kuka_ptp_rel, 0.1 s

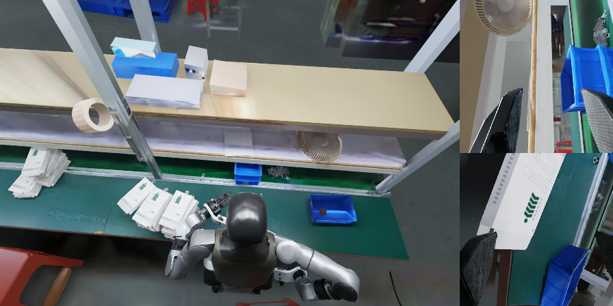R joints 64 -75 46 -36 -48 37 -49, 22 -206 68, 77 15 -62, 61 15 78, 81. L joints 15 31 9 -36 48 -41 -15, 213 59 198, 65 -76 0, -1 0 -100, 47. Camera -176 48 1125, 55 2 -83, 6 -100 2

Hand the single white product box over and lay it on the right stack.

R: PTP_REL {A1 -0.01, A2 0.01, A3 -0.02, A4 0.01, A5 0.12, A6 0.01, A7 0.01}
R: GRIP(82.2)
L: GRIP(45.8)
